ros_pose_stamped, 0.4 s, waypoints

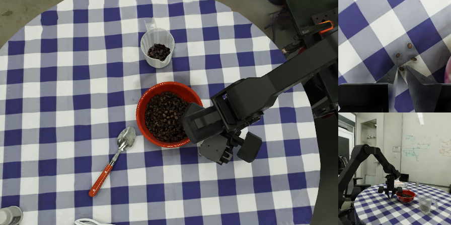R 436 72 18, 19 17 -97, 67 -75 0, 12. Camera 580 165 903, -7 -22 -97, -95 32 0
pose: {position: {x: 0.4360, y: 0.0721, z: 0.0184}, orientation: {x: -0.926, y: -0.354, z: -0.121, w: 0.045}}
gripper: {position: 0.0125}

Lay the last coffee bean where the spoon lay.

pose: {position: {x: 0.4430, y: 0.0540, z: 0.0980}, orientation: {x: -0.917, y: -0.385, z: -0.103, w: 0.036}}
gripper: {position: 0.0160}
